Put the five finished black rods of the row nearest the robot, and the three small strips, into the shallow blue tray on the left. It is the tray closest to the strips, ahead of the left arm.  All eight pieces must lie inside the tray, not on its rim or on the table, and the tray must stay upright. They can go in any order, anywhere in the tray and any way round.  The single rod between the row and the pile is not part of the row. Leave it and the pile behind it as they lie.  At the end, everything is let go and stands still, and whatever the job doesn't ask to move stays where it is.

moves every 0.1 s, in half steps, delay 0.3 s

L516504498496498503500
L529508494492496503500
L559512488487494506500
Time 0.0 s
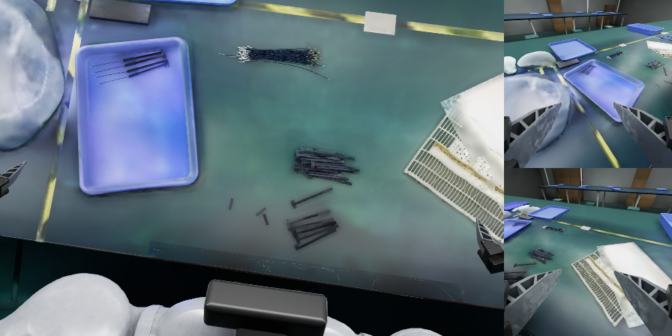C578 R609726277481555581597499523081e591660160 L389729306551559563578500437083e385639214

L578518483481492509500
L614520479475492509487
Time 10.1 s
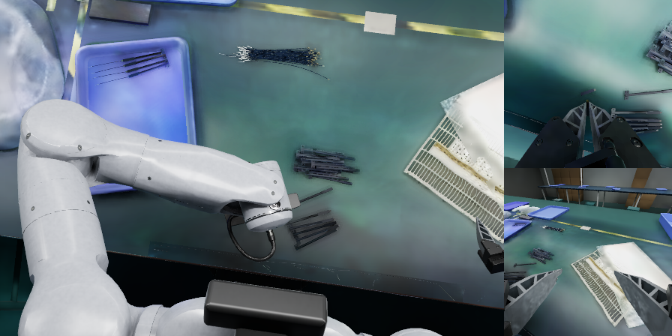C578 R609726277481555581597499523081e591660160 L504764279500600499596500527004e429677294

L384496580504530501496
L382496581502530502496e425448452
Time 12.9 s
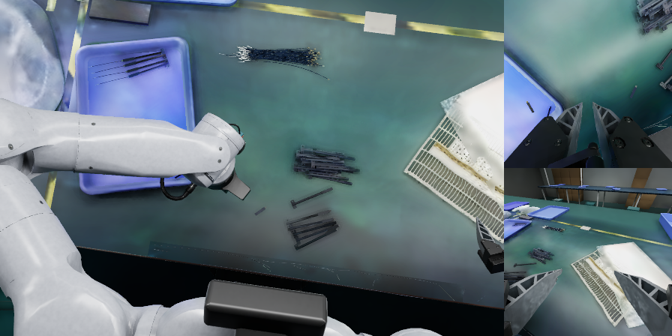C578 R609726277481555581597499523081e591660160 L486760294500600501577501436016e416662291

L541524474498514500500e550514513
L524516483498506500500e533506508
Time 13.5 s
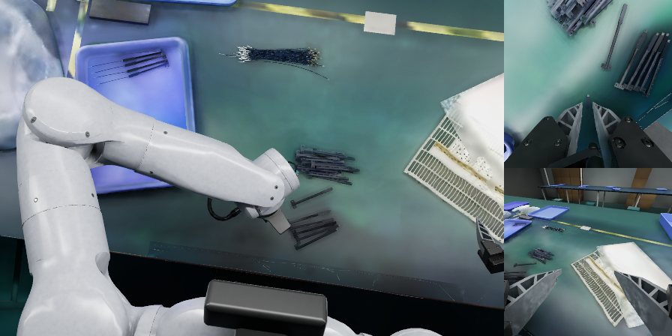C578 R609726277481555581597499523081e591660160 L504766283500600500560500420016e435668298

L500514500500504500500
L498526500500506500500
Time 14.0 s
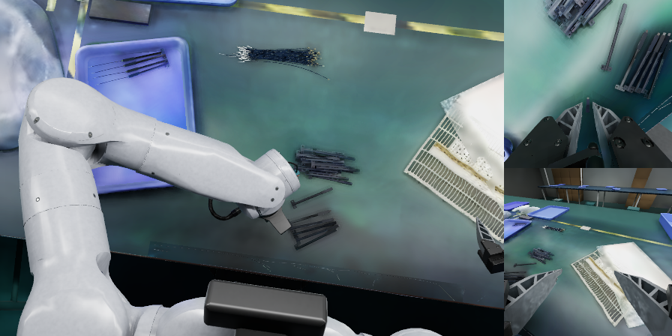C578 R609726277481555581597499523081e591660160 L505768284501600500559500419016e436669298

hold
L500502498500500500484
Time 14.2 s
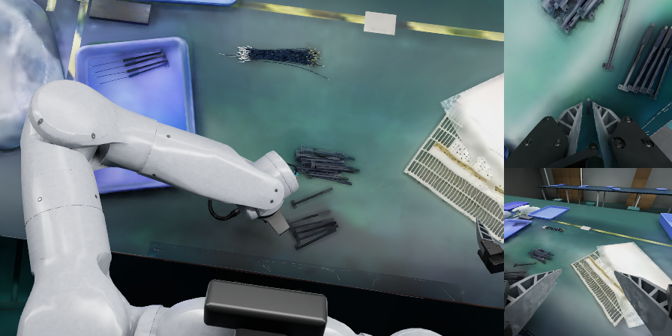C578 R609726277481555581597499523081e591660160 L504770283500600500558500419016e436670298

L500502498500500500484
L499502496500500500495
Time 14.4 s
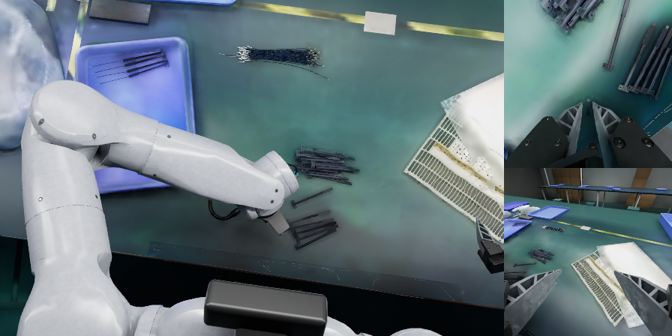C578 R609726277481555581597499523081e591660160 L505770283500600500558500418016e436670298

L499500496
hold
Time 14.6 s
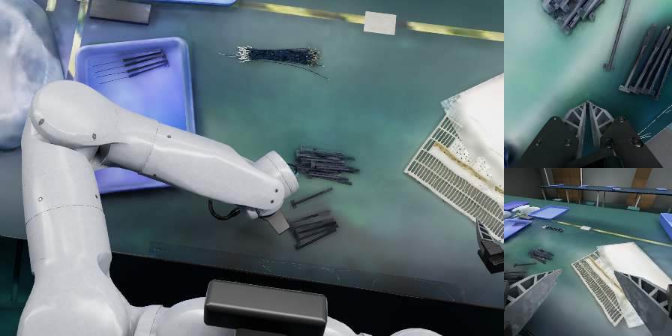C578 R609726277481555581597499523081e591660160 L505770284500600501558500418005e436670298

hold
hold
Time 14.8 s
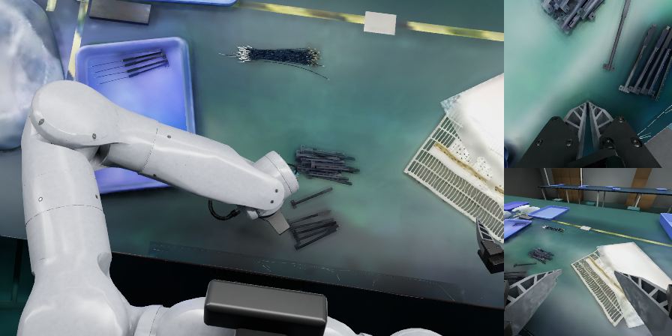C578 R609726277481555581597499523081e591660160 L505770284500600501558500419004e436670298

hold
L498486498
L498472500
L478450519502502500496
L460438534
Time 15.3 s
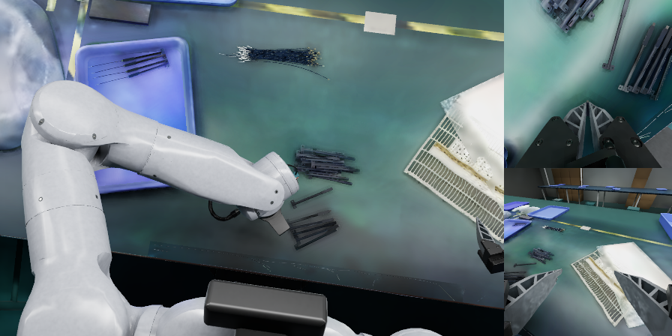C578 R609726277481555581597499523081e591660160 L504770283500600500558500418004e436670298

L424454553502502500496
L398476564502504498496
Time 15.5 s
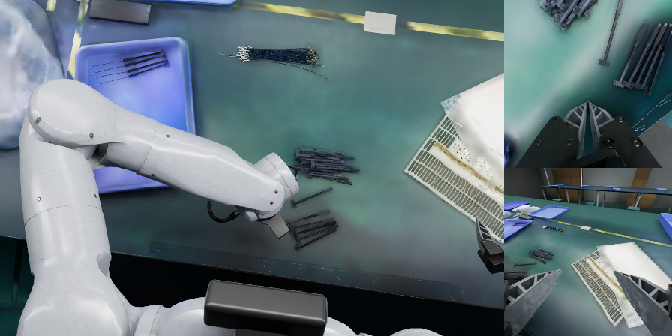C578 R609726277481555581597499523081e591660160 L503767282500600499557499418004e434668298

L378490569504502499496
L376494567502502502496e410450446
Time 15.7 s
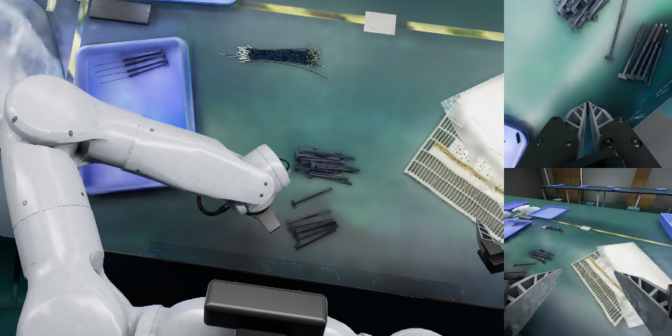C578 R609726277481555581597499523081e591660160 L498762285500600499555499417004e428664297

L376496565502502502496e426446447
L373494574504502501496
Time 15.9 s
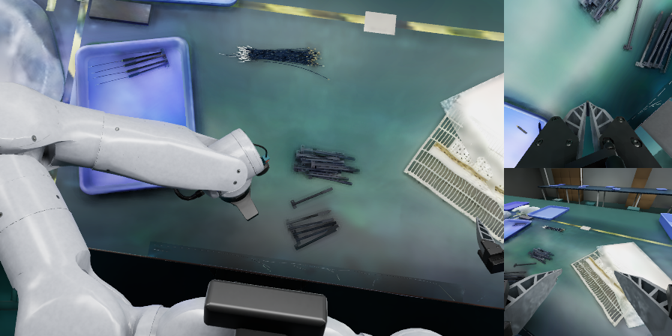C578 R609726277481555581597499523081e591660160 L487760291501600499553499415004e418660292

L380500567502500502496
L386508564502498502496
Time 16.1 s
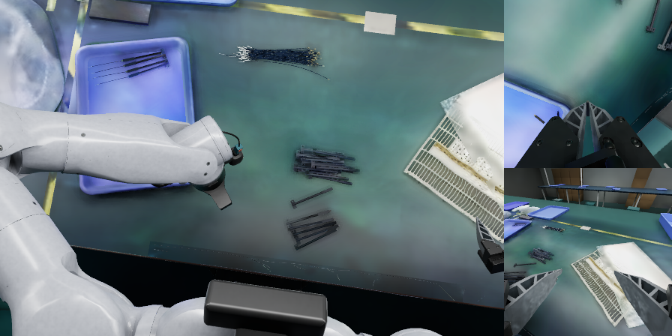C578 R609726277481555581597499523081e591660160 L475760296501600499551499414004e409656287

L419526545502500502496e493472491
L450540531e514478514
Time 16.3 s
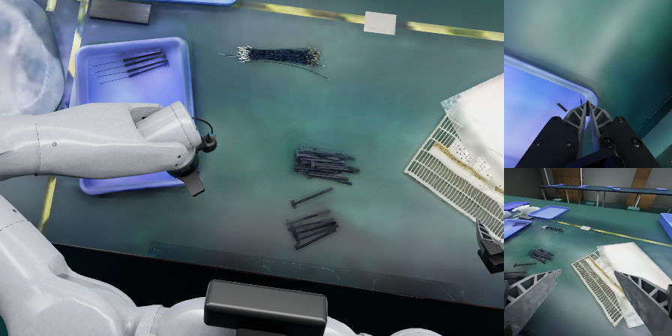C578 R609726277481555581597499523081e591660160 L463760303501600499549499413004e402653281

L476532517
L489520512
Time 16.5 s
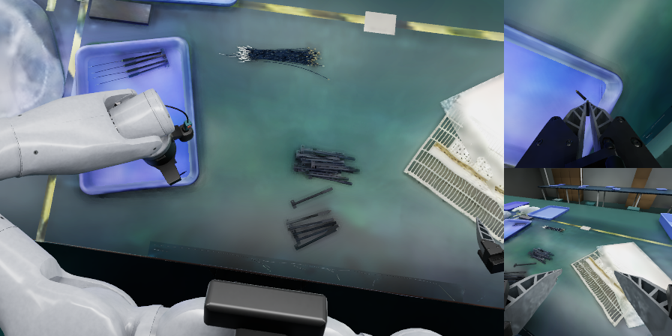C578 R609726277481555581597499523081e591660160 L453763308501600499548499413004e399651278

L499510506502502500514
L499502506502502500512e512486513
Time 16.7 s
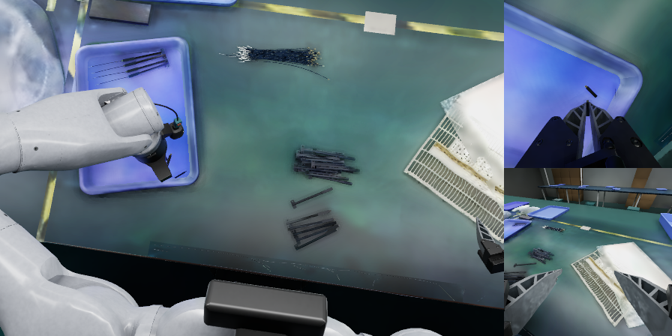C578 R609726277481555581597499523081e591660160 L449767309500600499549499413004e400650279

L501498506502500500508e512484511
L499496510
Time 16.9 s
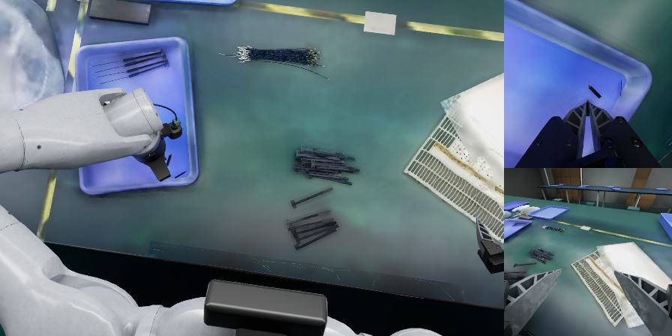C578 R609726277481555581597499523081e591660160 L449769310500600500548500412006e401650280

L501496508
L503496508
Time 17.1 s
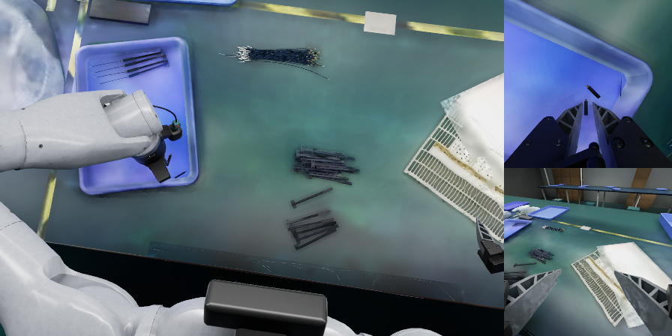C578 R609726277481555581597499523081e591660160 L449769309500600499548499412015e402649281

L501496506
L501496504
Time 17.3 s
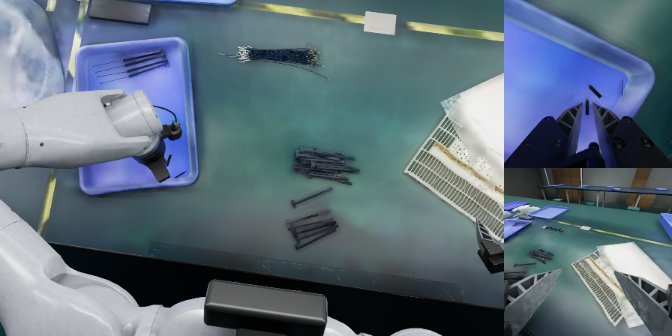C578 R609726277481555581597499523081e591660160 L448769310500600500548500412015e403648282

L500498502
hold
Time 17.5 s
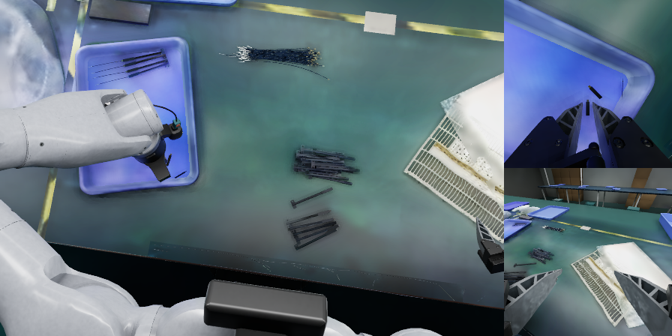C578 R609726277481555581597499523081e591660160 L449769310500600500548500412015e403648282

hold
L500486500
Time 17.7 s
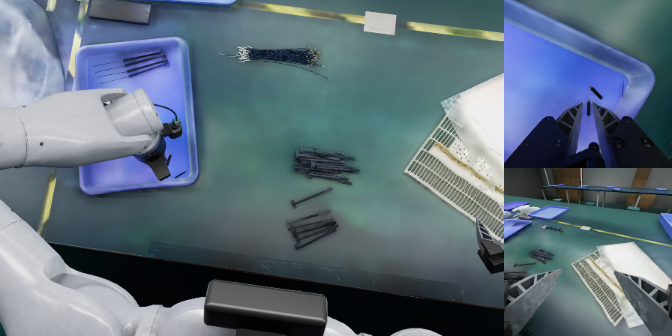C578 R609726277481555581597499523081e591660160 L449769311500600501548500412015e403648282

L502472500
L527458492
L552452481500502498500e518466512
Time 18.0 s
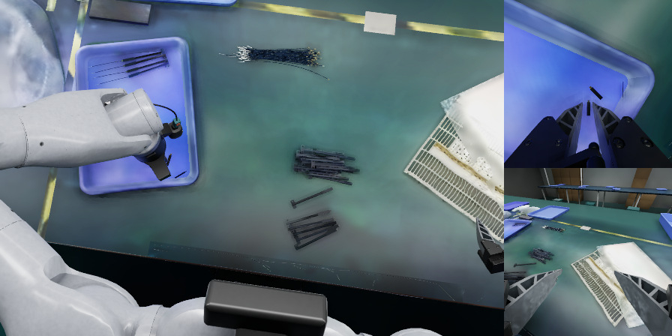C578 R609726277481555581597499523081e591660160 L449768310500600501548501412015e403648281

L593466471500506498509e546474540
L612484465500508502509
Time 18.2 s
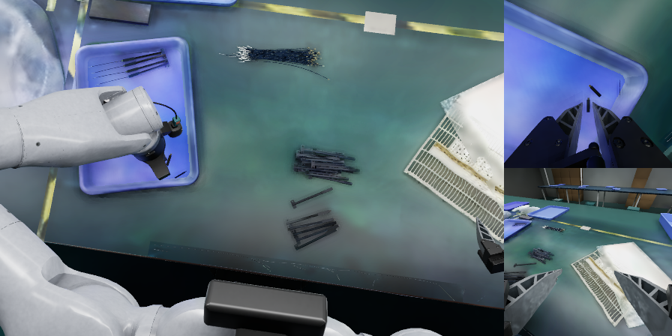C578 R609726277481555581597499523081e591660160 L449765310499600500548501412015e402646281

L627498453500510500514
L630502448500510498510
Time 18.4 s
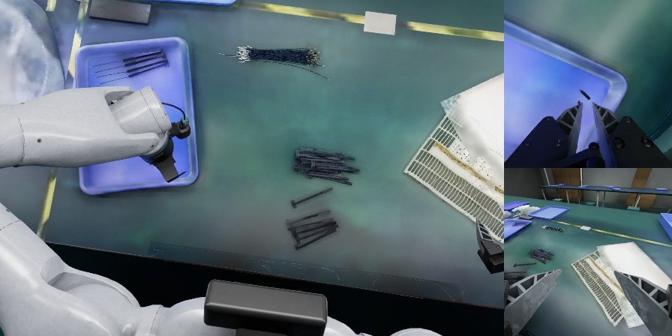C578 R609726277481555581597499523081e591660160 L456761308500600500549500413017e404644283

L632502448498510498514e619498563
L632502448498512500510e633496555
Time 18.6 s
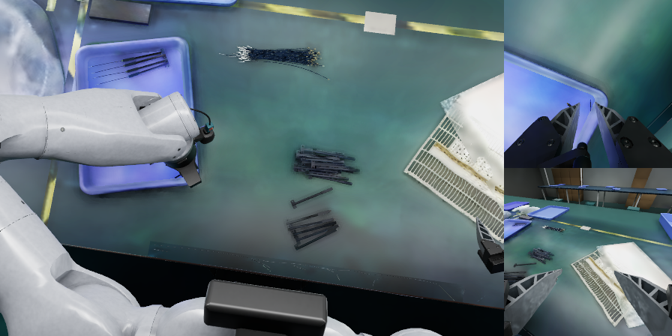C578 R609726277481555581597499523081e591660160 L468759304499600501547501412026e411644288

L627500457502514502514
L631502452502512498510
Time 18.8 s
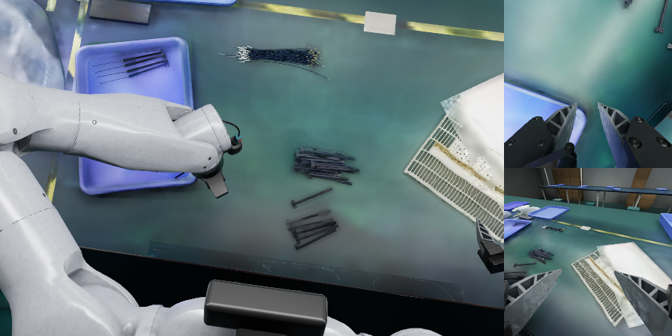C578 R609726277481555581597499523081e591660160 L481759299500600500546500411035e421645294

L630502450500510498514
L632502450500508498510
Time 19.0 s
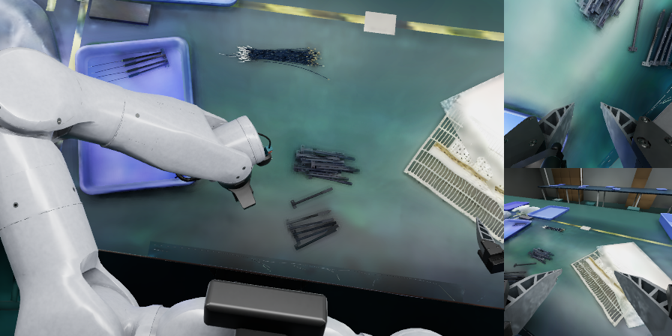C578 R609726277481555581597499523081e591660160 L494759295499600500543500410044e434645299

L627510455500508498505
L621518453500508500500e619528484
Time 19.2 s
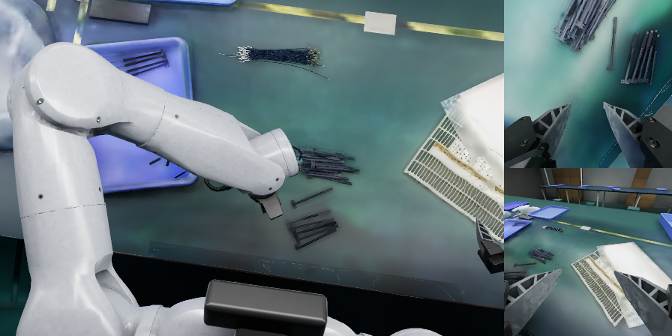C578 R609726277481555581597499523081e591660160 L506759290500600500540501408053e446647302

L594524463e596526481
L573526472
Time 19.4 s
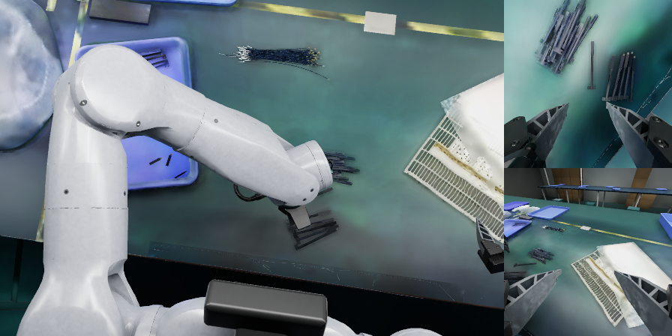C578 R609726277481555581597499523081e591660160 L519760286500600501538501407059e458649302

L542524484
L526518486
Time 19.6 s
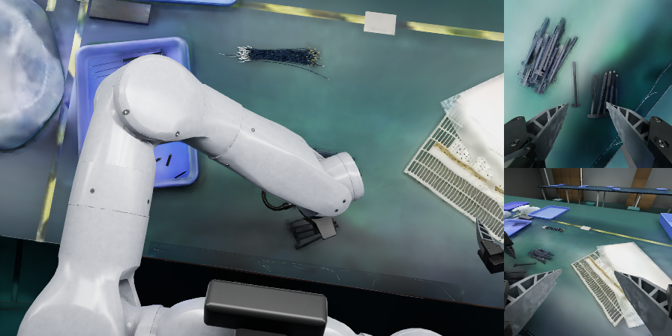C578 R609726277481555581597499523081e591660160 L530761282499600501536501407060e469652301

L511508492
L503504496
